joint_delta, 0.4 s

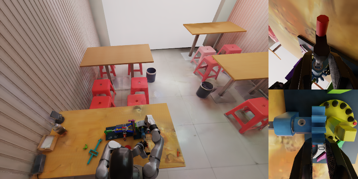R joints -94 -44 97 48 34 4 73, 355 -152 72, -2 19 -98, 100 9 -1, 16. L joints -81 7 -99 -12 47 51 -59, 237 -141 57, 54 -46 -71, -7 81 -58, 21. Camera -74 -67 1085, 67 -2 -74, -6 -100 -3

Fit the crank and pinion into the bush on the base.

R500494500490500503500484 L494503508497492489495486
